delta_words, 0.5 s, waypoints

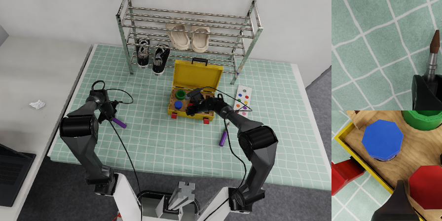R 161 852 509, -30 86 40, 82 2 57, 51. L -268 878 461, 0 100 5, 54 -4 84, 17. Camera 910, 2 87 50, 100 -3 0

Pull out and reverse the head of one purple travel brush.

R up 40 near 10 tipaway 1 ccw 1 close 1 L right 70 up 40 near 10 tipaway 7 cw 4 tipright 6 close 17
